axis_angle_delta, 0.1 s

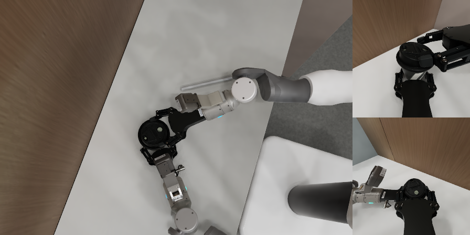R 613 -3 111, 74 58 -35, 60 -80 -5, 66. L 622 10 22, 60 -74 -31, -77 -63 1, 68. Camera 517 133 1058, 6 -19 -98, -95 -30 0

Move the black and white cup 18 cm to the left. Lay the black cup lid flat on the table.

right position: 0.2 -0.2 0.4; rotation: 0.83 0.55 0.07 5.8; gripper: 4.5
left position: 0.0 0.0 0.0; rotation: -0.47 -0.19 0.86 0.1; gripper: 6.5
